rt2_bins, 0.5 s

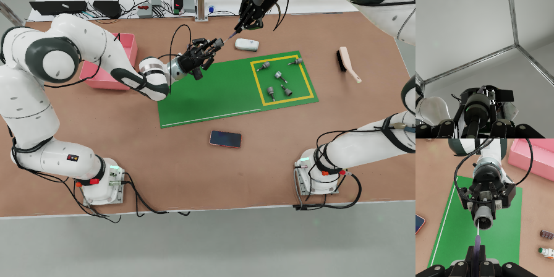R 447 -123 427, -7 53 -85, 94 31 11, 10. L 436 -40 360, 14 -84 52, 92 30 24, 32. Camera -174 26 1018, 31 -2 -95, -4 -100 1

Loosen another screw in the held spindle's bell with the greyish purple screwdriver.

0 127 128 128 131 111 139 254 129 128 127 122 159 108 255
